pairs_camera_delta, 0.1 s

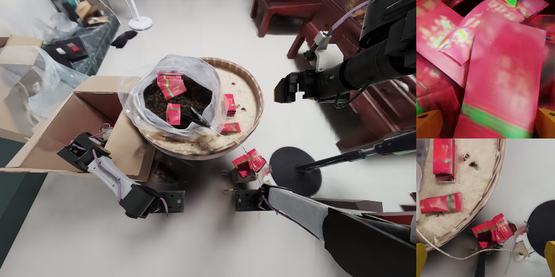R 252 -121 344, -4 -5 100, 100 -3 4, 94. L -659 20 873, -12 -17 98, 99 -9 11, 73. Camera 990, 1 -41 -91

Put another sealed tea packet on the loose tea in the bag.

R: position x=+0 y=+0 z=+0 | L: position x=+3 y=+2 z=+2 rotation rx=+0.0 ry=+0.6 rz=-0.2 grip=-10
